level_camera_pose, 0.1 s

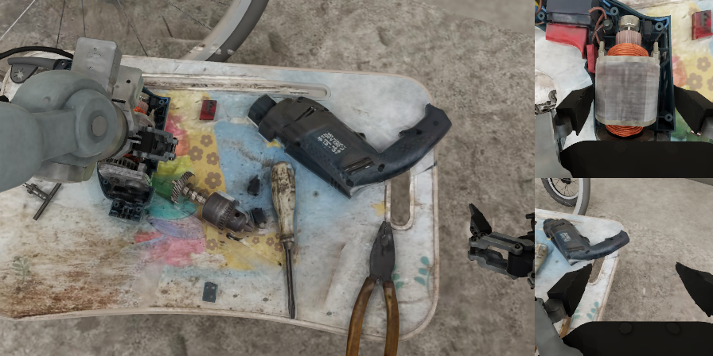R 273 812 295, -13 60 79, 99 1 16, 92. L -176 945 425, 6 94 33, 98 1 -21, 80. Camera 960, 0 93 37, 100 0 0
R568703324487560579599501516092 L456736356506594533598501479080

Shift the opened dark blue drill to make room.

L456736356506594533598501479092
